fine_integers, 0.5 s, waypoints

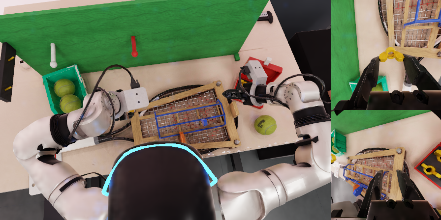R 283 -231 100, 40 52 -75, 20 -85 -48, 30. L 270 78 124, 30 -28 -91, -95 -14 -27, 45. Camera 59 -4 692, 31 -4 -95, -11 -99 0
28331,-23066,10036,-25221,-1178,-6056,3010,27019,7825,12408,22669,-20588,6586,4538

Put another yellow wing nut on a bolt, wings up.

28781,-28436,8730,-28077,-527,-7848,2978,27293,8978,10741,24178,-19774,1256,0
